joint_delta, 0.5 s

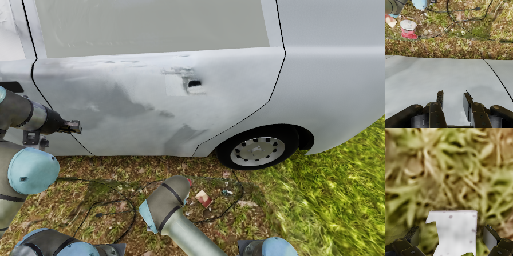R joints 139 1 82 -173 -90 52, 275 198 4, 0 0 -100, 4 100 0, 88. L joints 72 -127 113 -104 -83 -15, 372 377 907, 47 -1 -89, 0 100 -1, 31. Camera -48 -23 1409, 65 -3 -76, -3 -100 2

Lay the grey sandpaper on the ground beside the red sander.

R501504497500500501499 L500500500500500500499
